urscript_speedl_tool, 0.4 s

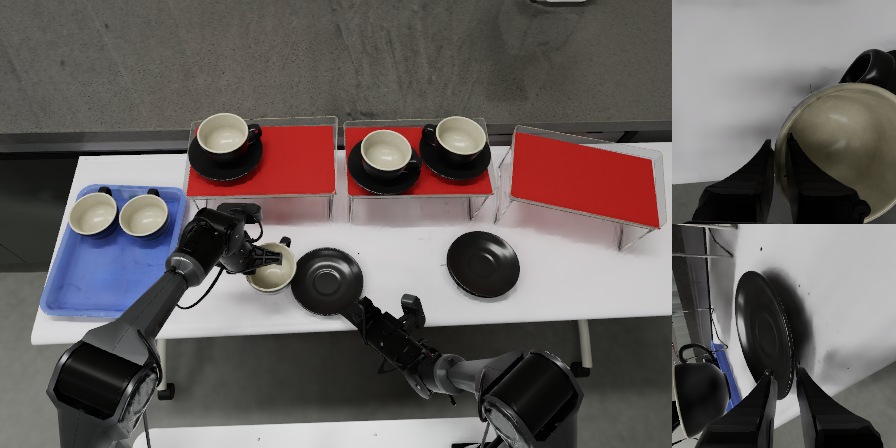R 67 891 288, -53 54 65, 34 84 -43, 16. L -149 820 353, 5 99 14, 100 -5 -4, 8. Camera 936, 3 88 48, 100 -3 0

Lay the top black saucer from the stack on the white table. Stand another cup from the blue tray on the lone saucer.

speedl(in_tool([-0.003, 0.002, -0.025, 0.07, -0.01, 0.00]), a=5) # right
rq_move(199) # right
speedl(in_tool([0.012, 0.127, 0.031, -0.02, -0.01, 0.15]), a=5) # left
rq_move(255) # left
